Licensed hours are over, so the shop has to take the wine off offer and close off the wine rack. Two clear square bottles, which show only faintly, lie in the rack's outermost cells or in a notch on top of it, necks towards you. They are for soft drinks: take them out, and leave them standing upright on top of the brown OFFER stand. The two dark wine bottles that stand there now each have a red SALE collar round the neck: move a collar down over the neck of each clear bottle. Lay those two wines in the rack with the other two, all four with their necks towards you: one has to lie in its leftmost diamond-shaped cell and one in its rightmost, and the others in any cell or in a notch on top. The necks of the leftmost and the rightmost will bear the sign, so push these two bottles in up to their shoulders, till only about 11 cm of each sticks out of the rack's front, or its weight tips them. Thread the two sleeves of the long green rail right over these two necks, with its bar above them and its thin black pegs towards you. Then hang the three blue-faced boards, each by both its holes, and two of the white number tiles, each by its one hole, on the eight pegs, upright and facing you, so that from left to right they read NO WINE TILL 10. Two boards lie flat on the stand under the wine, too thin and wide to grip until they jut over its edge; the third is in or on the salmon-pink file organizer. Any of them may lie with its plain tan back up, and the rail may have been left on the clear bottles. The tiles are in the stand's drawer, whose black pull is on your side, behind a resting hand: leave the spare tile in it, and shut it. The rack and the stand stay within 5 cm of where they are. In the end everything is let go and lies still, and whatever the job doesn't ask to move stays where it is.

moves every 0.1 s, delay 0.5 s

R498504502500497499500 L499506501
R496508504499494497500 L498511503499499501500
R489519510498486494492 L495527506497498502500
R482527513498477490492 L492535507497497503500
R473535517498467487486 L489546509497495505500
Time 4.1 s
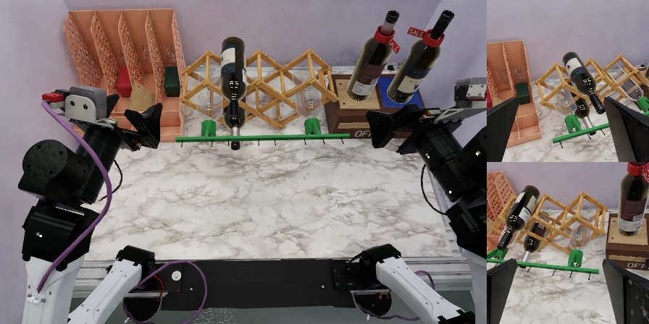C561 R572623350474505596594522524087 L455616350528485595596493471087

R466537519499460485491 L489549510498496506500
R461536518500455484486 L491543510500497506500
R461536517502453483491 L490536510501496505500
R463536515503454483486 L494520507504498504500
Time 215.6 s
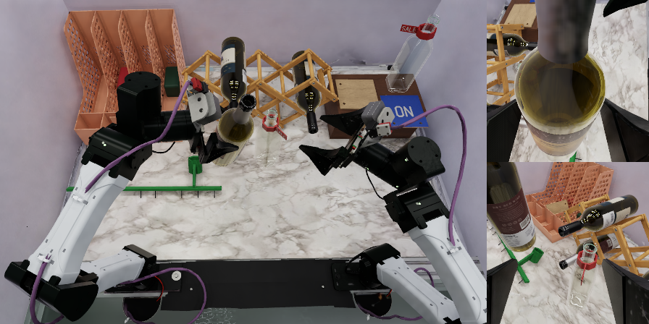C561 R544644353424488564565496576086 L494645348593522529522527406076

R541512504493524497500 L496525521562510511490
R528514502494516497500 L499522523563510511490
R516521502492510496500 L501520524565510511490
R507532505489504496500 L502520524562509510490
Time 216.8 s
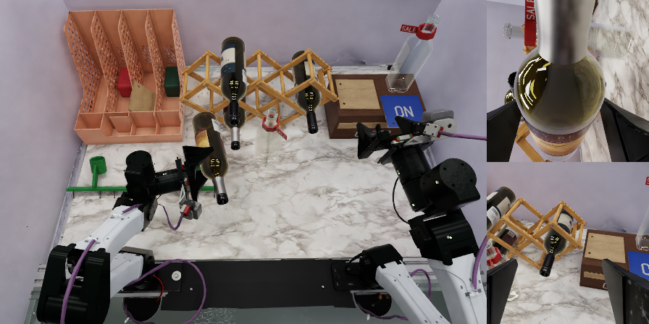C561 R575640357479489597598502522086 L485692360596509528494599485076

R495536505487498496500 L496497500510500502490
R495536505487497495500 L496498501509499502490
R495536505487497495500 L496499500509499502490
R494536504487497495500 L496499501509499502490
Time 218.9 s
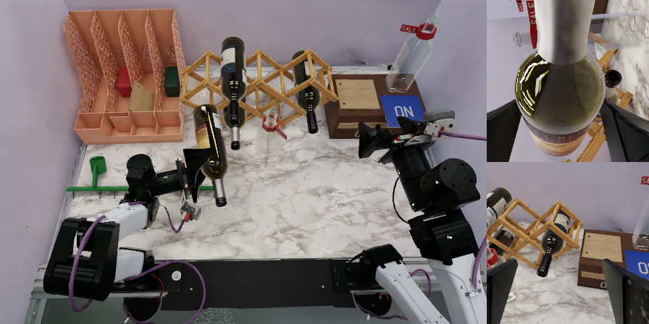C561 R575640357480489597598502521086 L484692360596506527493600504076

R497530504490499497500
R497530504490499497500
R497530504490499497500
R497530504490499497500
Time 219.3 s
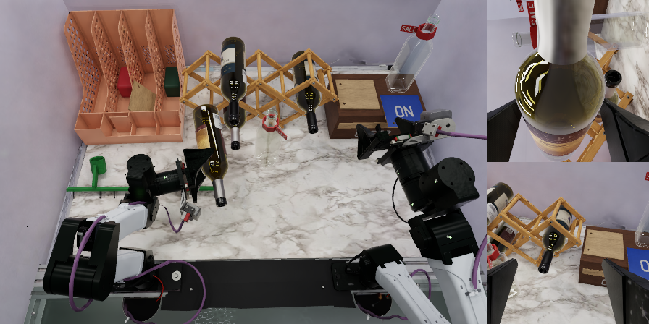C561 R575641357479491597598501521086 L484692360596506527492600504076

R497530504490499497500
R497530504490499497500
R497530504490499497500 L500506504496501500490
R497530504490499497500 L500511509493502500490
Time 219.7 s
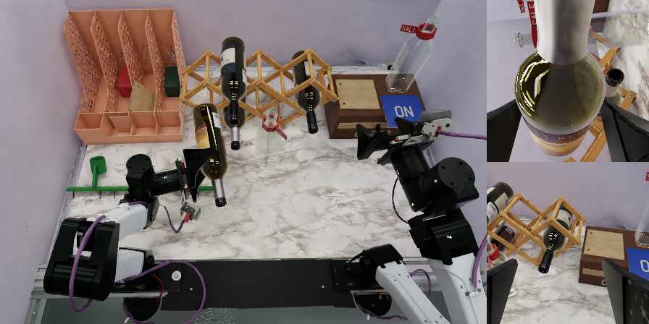C561 R575641357479491597598501521086 L484692360596506527492599507076

R497530504490499497500 L500510516494502500490
R497530504490499497500 L501502521
R497528504490499497500 L502489525
R498523504492499497500 L502482525506501499490
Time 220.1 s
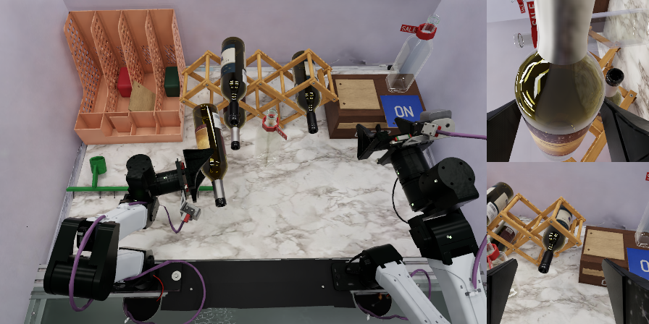C561 R575641357479491597598501521086 L484692360596506527492599506076

R498513502495499498500 L502481520507501499490
R499506501 L502484514506502499490
R499503500 L502486509505502500490
R499502500 L502486506505502500490
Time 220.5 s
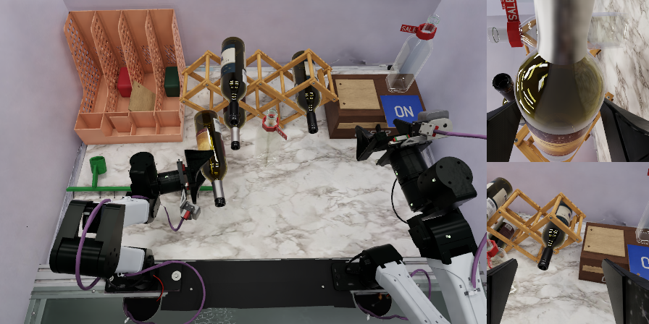C561 R575645357479496598598501521086 L484699364596510526491599495076

R498502500 L502486505505502500490
R499502500 L502488504503502499490
L502489504
L502489504
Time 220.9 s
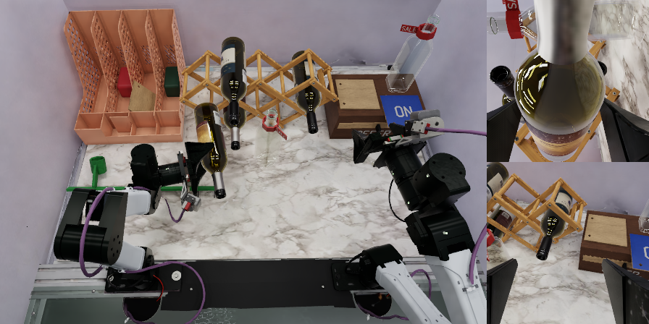C561 R574648358478500598598501522086 L484698368596509526491600498076

R499502500 L502489504
R499502500 L502489505
R499502500 L502489505
L502489505
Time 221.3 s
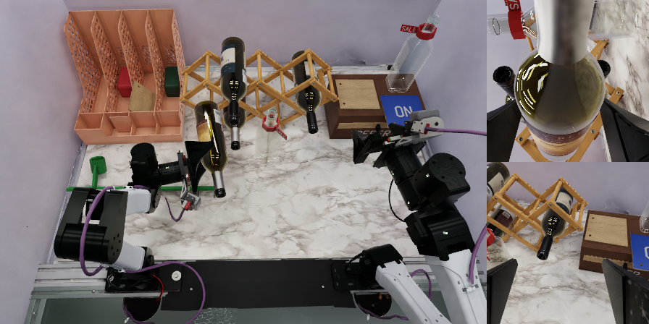C561 R574648358478500598598501522086 L484697369596509526491600499076

L502489505
L502489505
L501490504
L501494502
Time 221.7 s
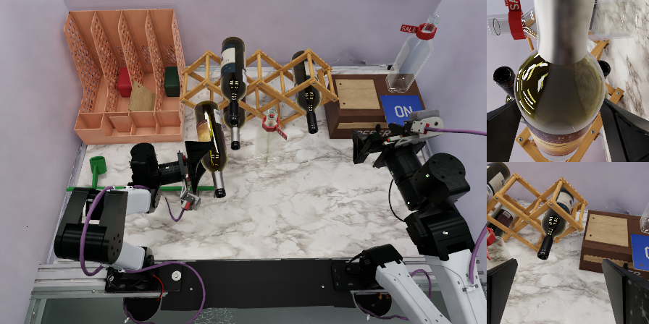C561 R574648358478500597597500522086 L484697368596509526491600499076

L501497501
L500497501
L500497501
L500497501
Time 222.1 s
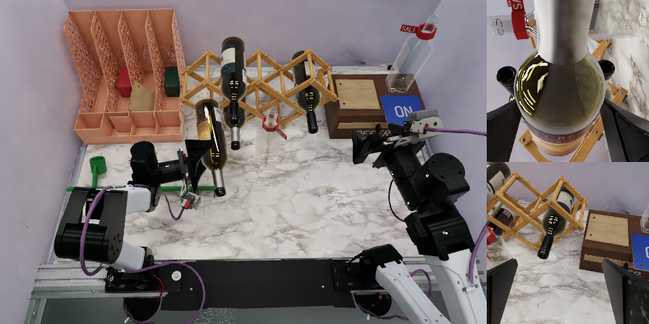C561 R574649358478501597597500522086 L484695370596508525491600502076

L500497501
L500497501
L500497501
L500497501
L500497501
L500497501
L500498501
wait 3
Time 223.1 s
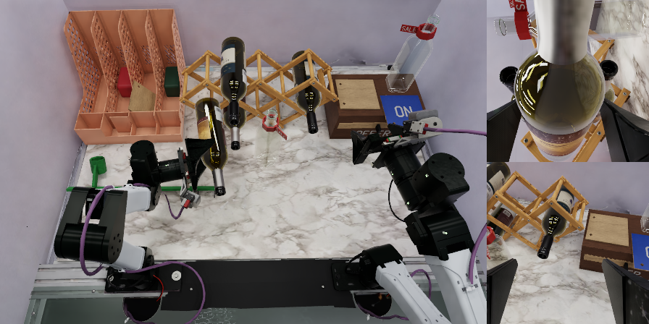C561 R574649358478501597597500522086 L484695369597508525491600501076

hold
hold
hold
hold
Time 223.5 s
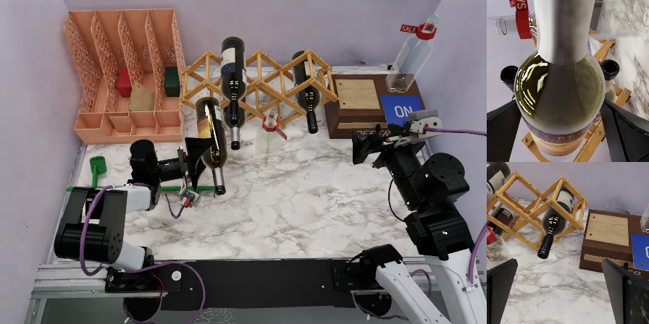C561 R574649358478501597597500522086 L484695370597508525492600501076

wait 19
L499500497499501500490
L498501494499503499490
L496501490498505498490
L495502487497506498490
L496504485496507497490
L497505483495508497490
L497506482495509497490
L497510482494509497490
L498512492493506498490
L500514501493504498490
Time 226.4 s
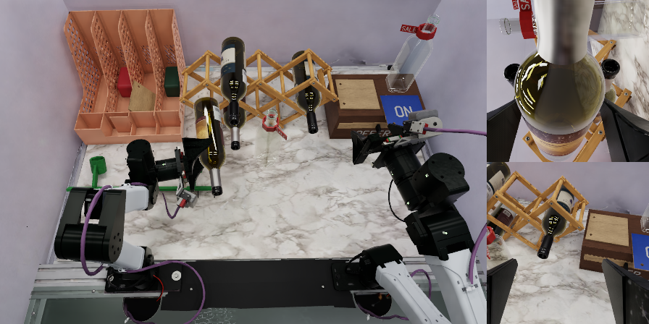C561 R574649358478501597597500522086 L482694369597506521493600501076

L501515508492502499490
L500511513493501499490
L500505512496500500490
L500503509498500500490
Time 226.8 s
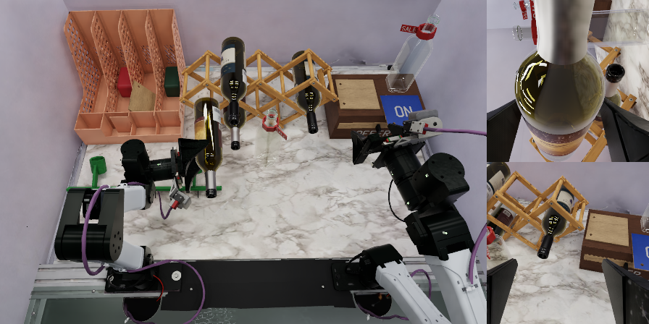C561 R574649358478501597597500522086 L481692366599503515497600503076

L500506504
L500510501496500500490
L500512500495500500490
L500512501495500500490
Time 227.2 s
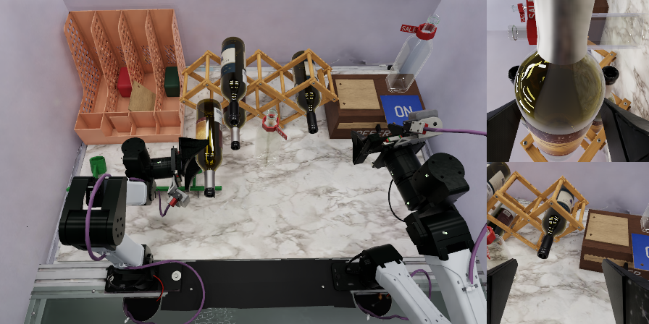C561 R574649358478501597597500522086 L481693369599502512497600500076

L500511501495499500490
L499511501495499500490
L499510501495499500490
L499511501495499500490
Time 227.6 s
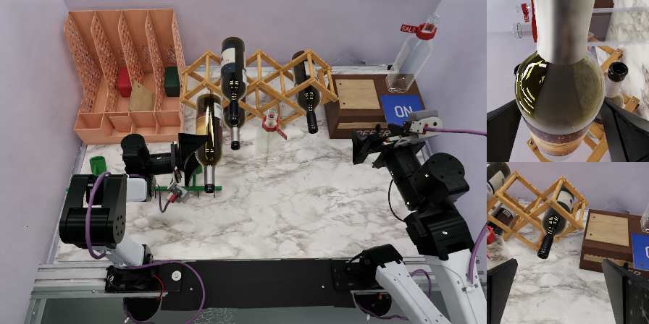C561 R574649358478501597597500522086 L481692370599502512498600502076

L500511501495499500490
L500511501494499500490
L500511501494499500490
L500511501494499500490
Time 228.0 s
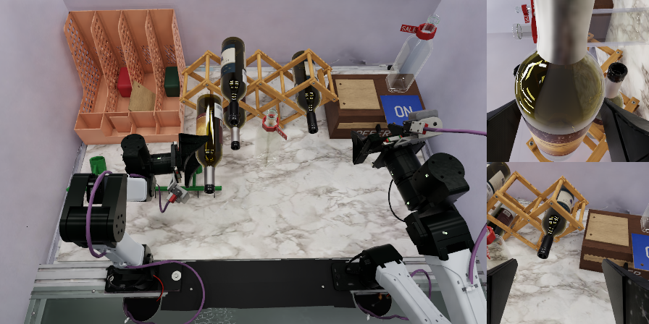C561 R574649358478501597597500522086 L481692370599502512498600503076

L500511501494499500490
L500511501494499500490
L500511501494499500490
L500511501494499500490
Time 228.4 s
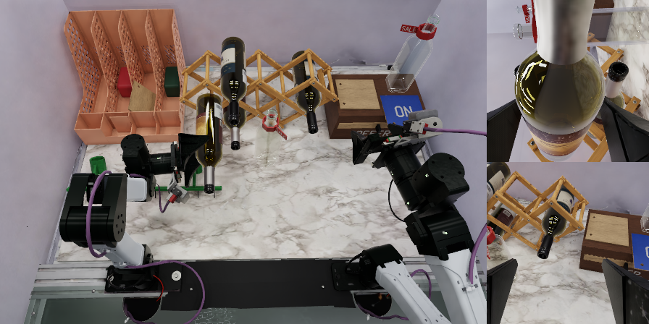C561 R574649358478501597597500522086 L481692370599502512498600503076

L500511501494499500490
L500509500495499500490
L500506500496499500490
L500505499497499500490
L500505499
L500505499
L500505499
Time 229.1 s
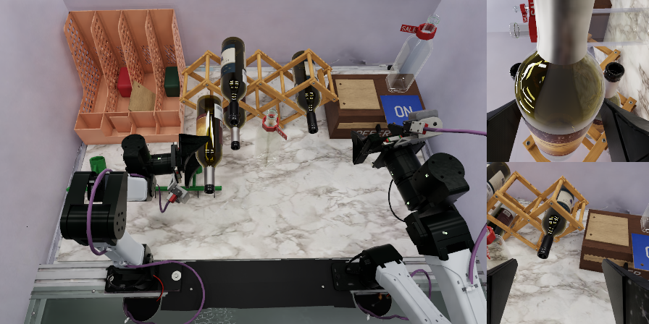C561 R574649358478501597597500522086 L481694370599502512498600500076

L500505499
L500504500
L500504499
L500504499
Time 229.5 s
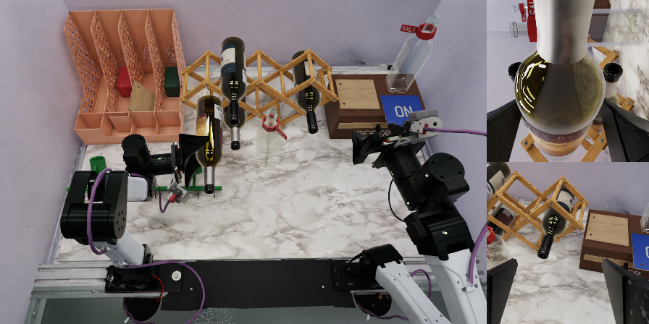C561 R574649358478501597597500522086 L481694370599502512498600499076

L500504499
L500504499
L500504499
L500504499
L500504499
L500503499
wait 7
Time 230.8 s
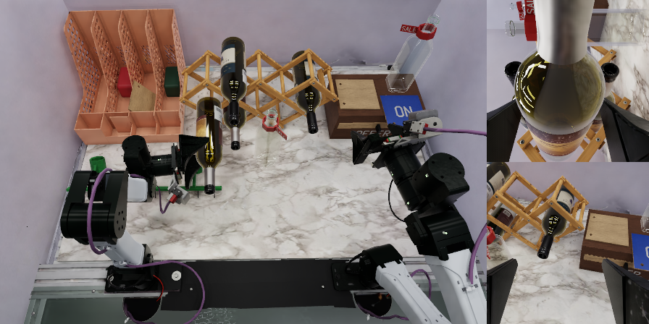C561 R574649358478501597597500522086 L481695370599503513498600498076

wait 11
L500500504
L499501508
L499501514
L499500519
L499495523
L499492523503500501490
L499491519504500500490
L499492515504500500490
L499494510504500500490
L499493508504500500490
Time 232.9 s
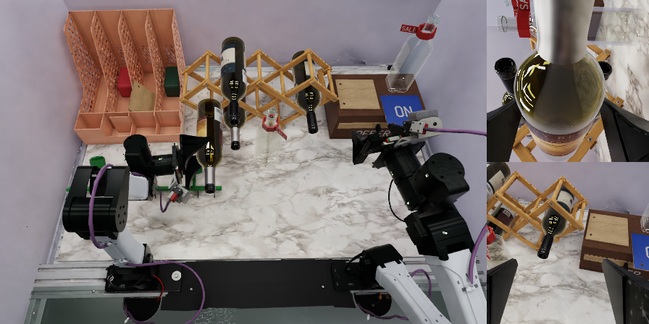C561 R574649358478501597597500522086 L481697373599503513498600495076

L499493508503500500490
L499493508503500500490
L499493508503500500490
L499493508504500500490
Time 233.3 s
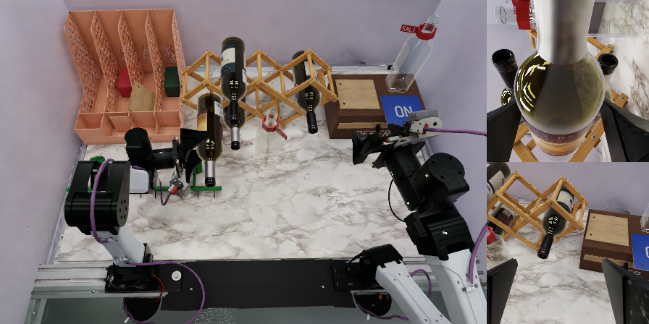C561 R574649358478501597597500522086 L481696376599503513497600495076

L499493508503500500490
L499494506503500500490
L499495504
L499496504
L499496504
L499496504
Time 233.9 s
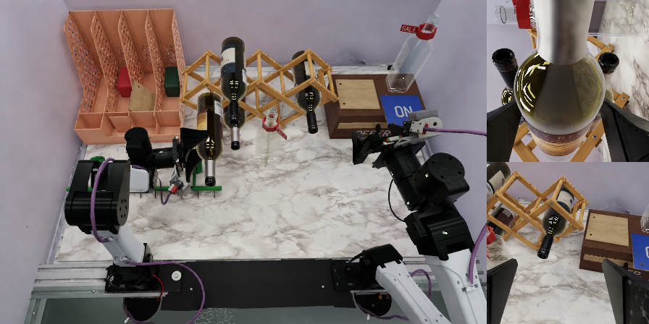C561 R574649358478501597597500522086 L481696377599503513497600496076

L499496504
L499496504
L499496504
L499497503
L499499502
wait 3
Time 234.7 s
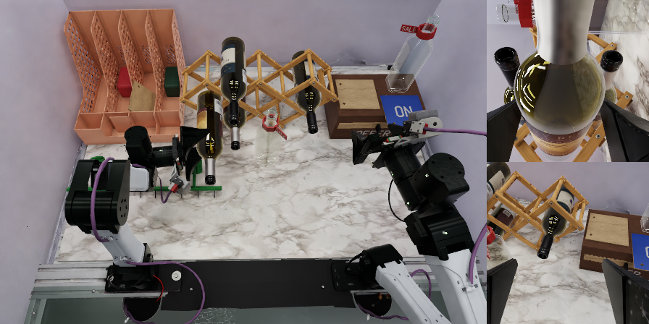C561 R574649358478501597597500522086 L481695377599503513497600497076

hold
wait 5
L500500504
L500501508
L500500519
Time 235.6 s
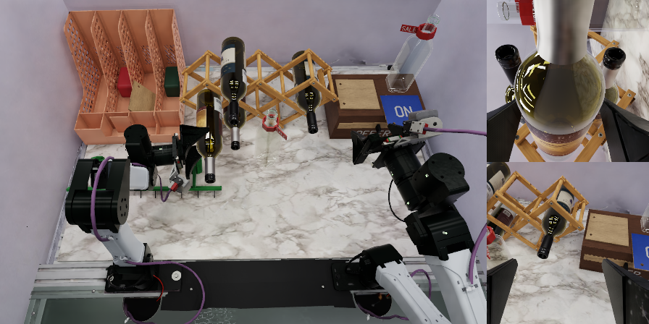C561 R574649358478501597597500522086 L480695378599503513497600498076

L500500527
L499498533
L499498534
L499499533
L500500532
L500501528
L500502525
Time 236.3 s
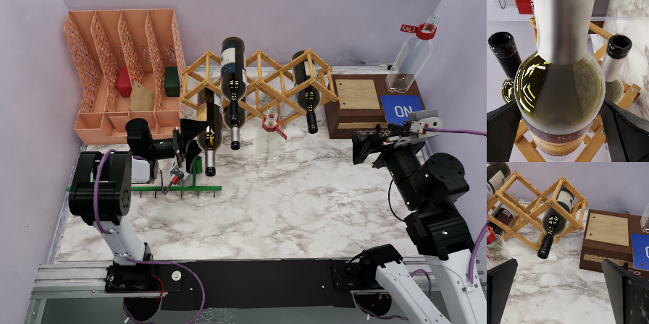C561 R574649358478501597597500522086 L480694386599503513497600499076

L500502520
L500501518
L500500516
L500499515
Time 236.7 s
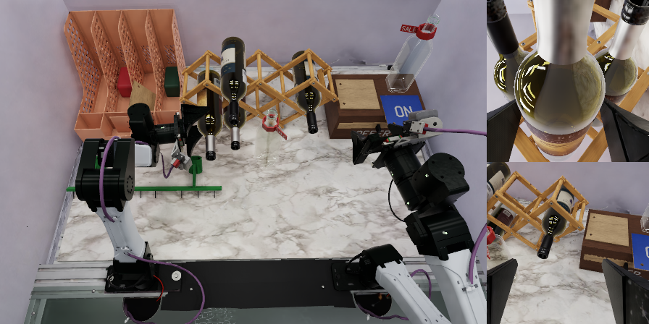C561 R574649358478501597597500522086 L480694398599503513497600500076

L500499510
L500500506500501500490
hold
hold
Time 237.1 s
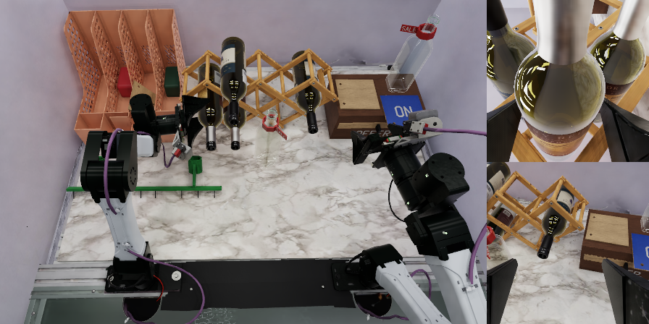C561 R574649358478501597597500522086 L480694405599503513497600499076

hold
L501498498
L501498498
L501498498
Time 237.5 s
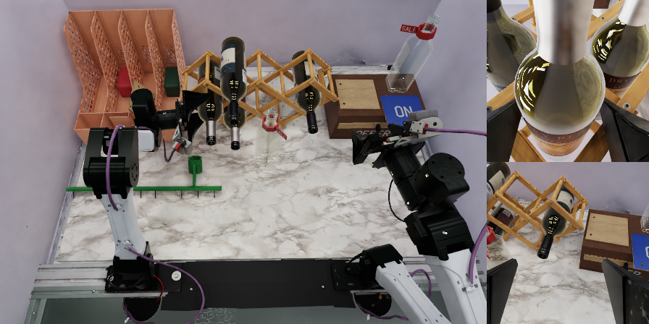C561 R574649358478501597597500522086 L480695408599503513497600498076

L501498498
L501498498
L501498499
L501498499
L501498499
L500498499
L500498499
hold
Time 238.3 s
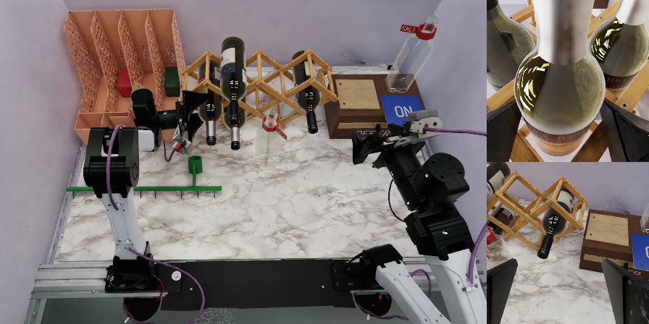C561 R574649358478501597597500522086 L480695408599503513497600498076

hold
L500498499
L500498499
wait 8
L500509499496500500490
L500518499492500500490
L500524498489499500490
L501529498486499500490
L502528498486499500514
L502527497487499500512
L503527497487500500511
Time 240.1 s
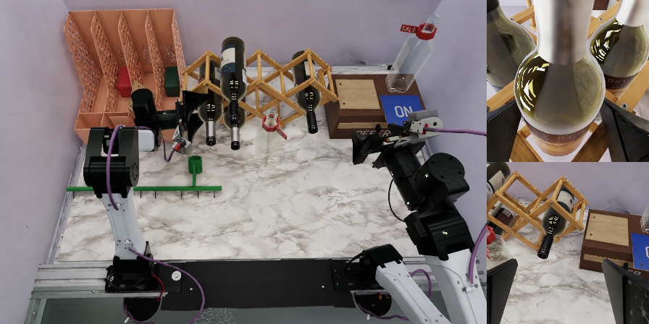C561 R574649358478501597597500522086 L480695408599503512497600498076

L503527497486500500500
L503527497486500500500
L503529497484499500500
L503529497483499499500
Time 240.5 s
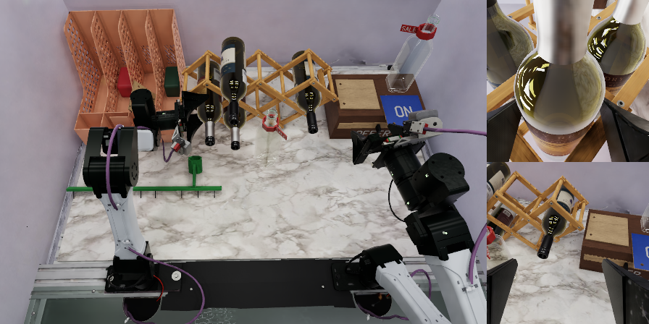C561 R574649358478501597597500522086 L479695408599503513497600498085

L505528488482497500500
L508527479482495501500
L511529466483492503493
L512526459486489504493
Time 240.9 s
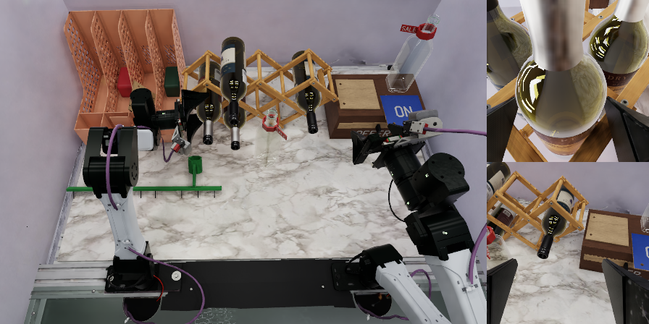C561 R574649358478501597597500522086 L479695408599503512497600501086

L514527457487488505489
L513531458487487505494
L510531466488487505493
L507532472487487505500
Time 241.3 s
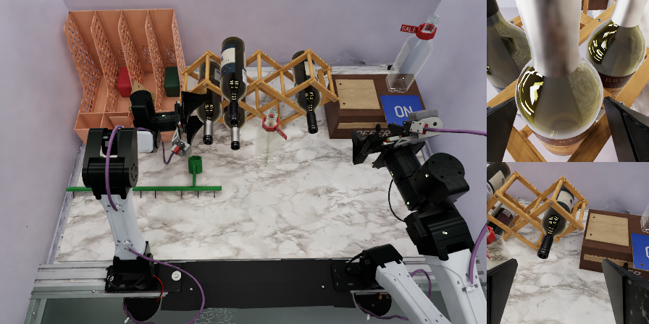C561 R574649358478501597597500522086 L479696404599503514497600499085

L503532484487489504500
L500532490486491503500
L498533495486493502500
L498533496485494502500
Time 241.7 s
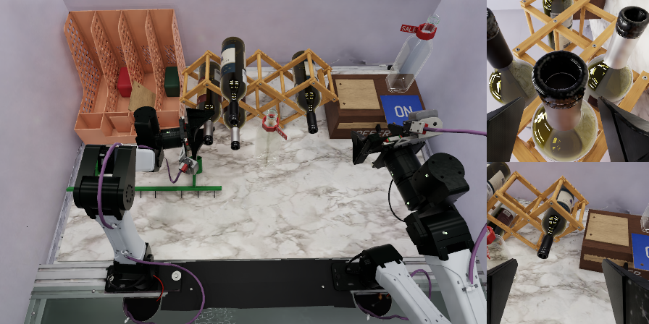C561 R574649358478501597597500522086 L484695390598507520493600500074

L499532499485495501500
L499532503484496501500
L500532502484497501460
L500532502484497501460
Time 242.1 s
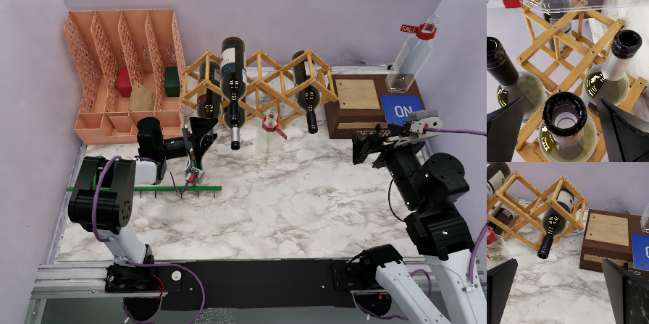C561 R574649358478501597597500522086 L485695386596508525491600501072

L500534501484497501460
L500534500484497501467
L500531500485497500471
L500529500486497500473
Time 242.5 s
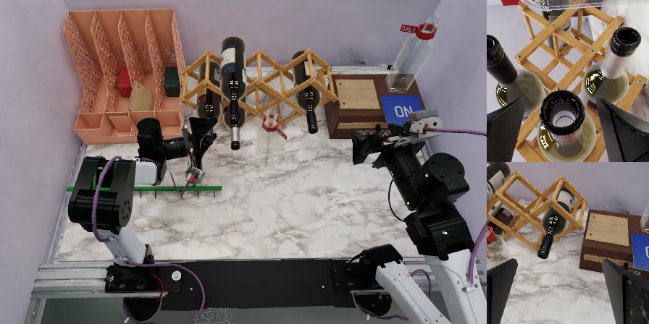C561 R574649358478501597597500522086 L485695387596508526491600502061

L500529500486497500473
L500529500486497500473
L500508506498497500490
L500486512511498501490
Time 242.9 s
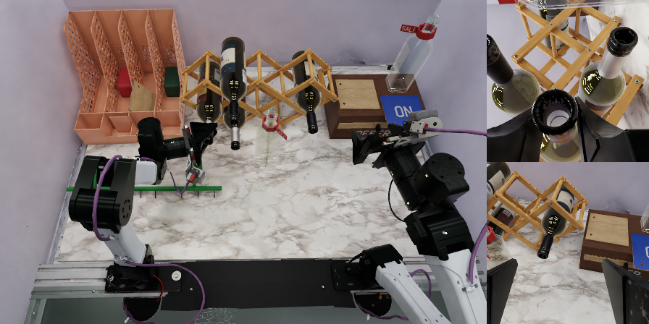C561 R574649358478501597597500522086 L485696387596509526491600500028

L500487517511498501490
L500488523510498501490
L500490526511498501490
L500494527511498501490
L499496525510498501490
L499496524510498501490
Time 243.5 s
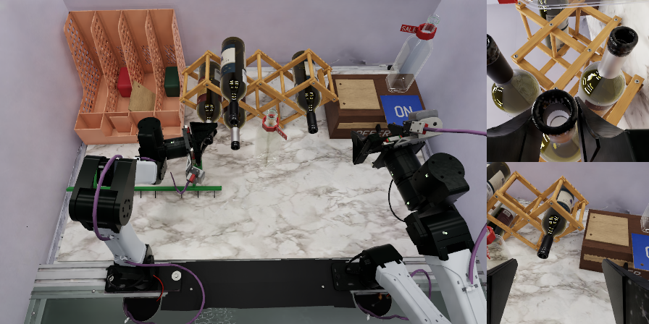C561 R574649358478501597597500522086 L485695388596509526491600500028

L498494519510498501490
L498492515511498501490
L498493511511499501490
L499493509510499501490
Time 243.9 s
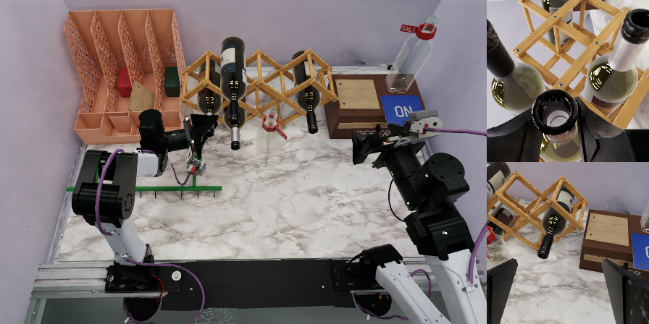C561 R574649358478501597597500522086 L486694394596509526491600501028

L500509506500499500490
L500524503489498500490
L500523502490498500540
L500520502492499500540
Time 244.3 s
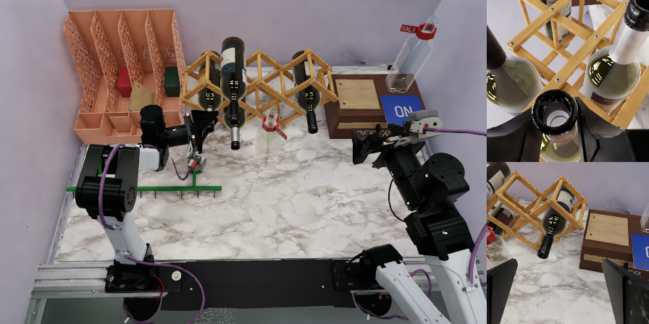C561 R574649358478501597597500522086 L486694397596509527491600501028

L501519502492499500540
L500523501490499500518
L500528499487498500514
L500529499486498500509
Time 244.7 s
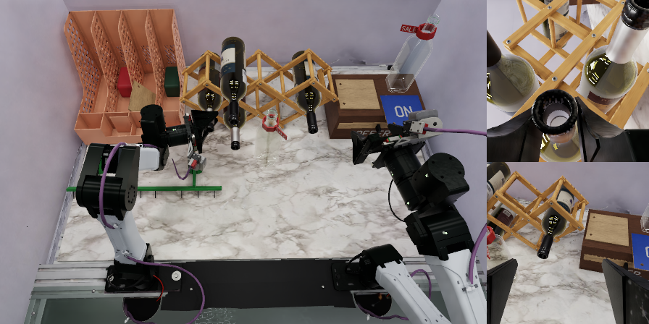C561 R574649358478501597597500522086 L486695397596509527491600499029

L500530499486498500500
L500530499486498500500
L500530499486498500500
L500530499486498500500
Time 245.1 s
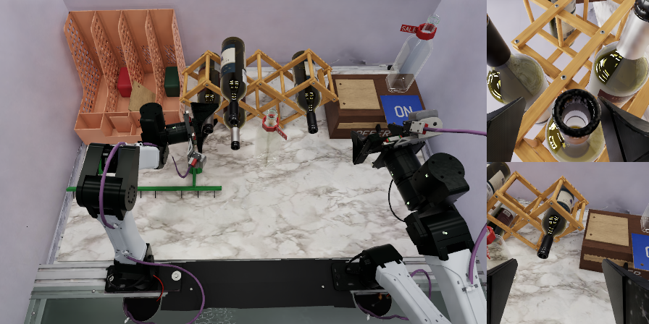C561 R574649358478501597597500522086 L486693398596508527491599505081

L500531498485498500500
L500531498485498500500
L500532498485498500500
L500531499485498500500
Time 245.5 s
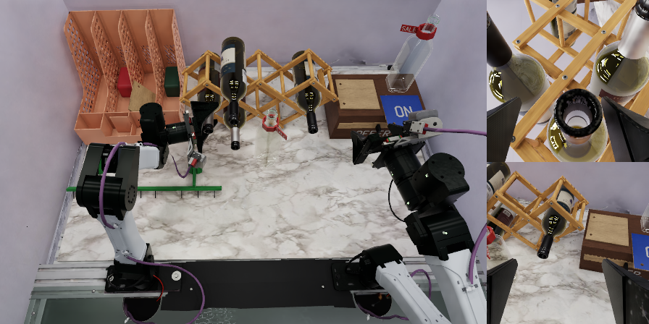C561 R574649358478501597597500522086 L486692398596507527491599506082

L500532499485498500500
L500532498485498500500
L500532498485498500500
L500532498485498500500
L500532498484498500500
L500533498484498500500
L500532498484498500500
L500532498484498500500
L500532498485498500500
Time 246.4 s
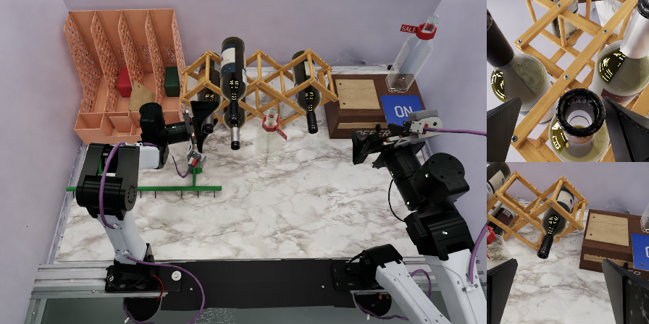C561 R574649358478501597597500522086 L486692398596507527491599506082

L500532498485498500500
L500532498485498500500
L500531498485498500500
L500531498485498500500
L499529498486498500500
L499525498488498500500
L499524497488498500500
L500523497488498500500
L500523497489498501500
L500523497489498501500
L499523497489498501500
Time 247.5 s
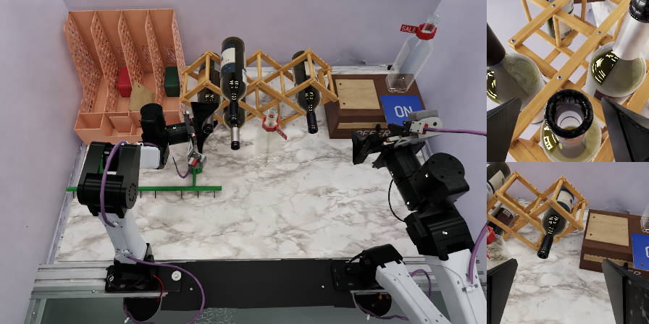C561 R574649358478501597597500522086 L486694399596508527491600503082

L499522497490498501500
L499522498490498501500
L500522497490498501500
L495520490491498500500
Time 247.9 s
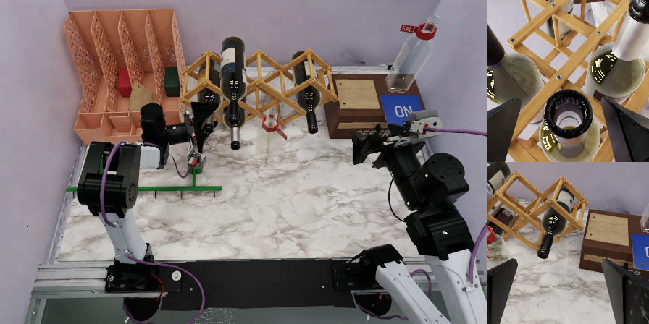C561 R574649358478501597597500522086 L486694399596508527491600502082

L491519482492497500500
L483520470492497501500
L477513463494497501500
L474493461499497500500
L476483461501498500500
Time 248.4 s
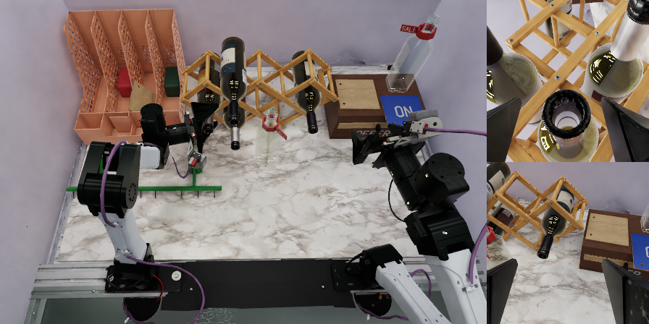C561 R574649358478501597597500522086 L486695398596508526491600501082

L479482452490491502495
L480486444479484503495
L493491449477481506493
L503498465477479508500
